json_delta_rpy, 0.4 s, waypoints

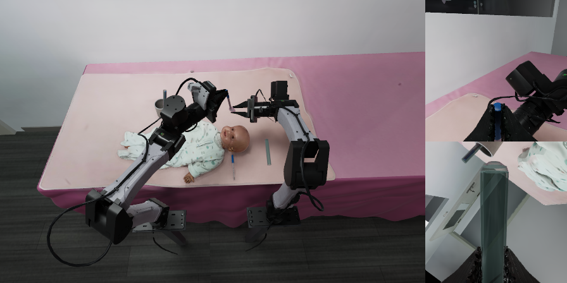R 370 -81 236, 26 92 -31, -82 4 -57, 18. L 306 -31 404, 59 -80 8, -80 -60 0, 7. Camera -186 21 941, 51 -2 -86, -4 -100 0

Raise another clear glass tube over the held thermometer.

{"right": {"position": {"x": -33.9, "y": 5.4, "z": 13.8}, "rotation": {"roll": -0.7, "pitch": 21.8, "yaw": -4.0}, "grip": 0.12}, "left": {"position": {"x": 0.0, "y": -0.1, "z": -0.9}, "rotation": {"roll": 0.0, "pitch": 0.3, "yaw": 0.0}, "grip": 0.01}}
